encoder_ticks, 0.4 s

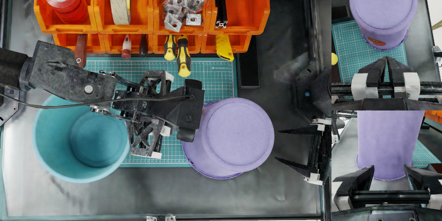R joints 98 18 66 -69 83 165, -141 -297 81, 19 97 -17, 98 -17 14, 60. L joints -13 9 1 3 50 -5, -103 -24 205, -9 -50 -86, -99 17 1, 0. Camera -181 4 782, 18 -3 -98, -1 -100 2
3167,2249,2795,1262,2995,3930,60,1904,2145,2060,2077,2614,1992,0

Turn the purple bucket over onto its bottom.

3144,2245,2803,1238,2994,3932,60,1909,2170,2044,2078,2597,1996,0
